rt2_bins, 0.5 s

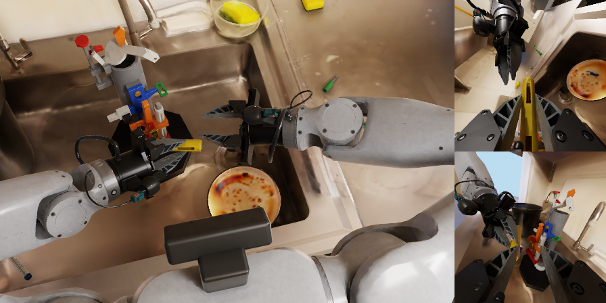R 362 -32 336, 37 89 -26, 93 -34 17, 35. L 347 24 302, 41 -86 -31, -48 8 -87, 22. Camera -71 19 1115, 43 -9 -90, -21 -98 0

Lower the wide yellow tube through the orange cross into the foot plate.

0 109 118 120 117 119 142 148 128 128 128 128 128 128 255
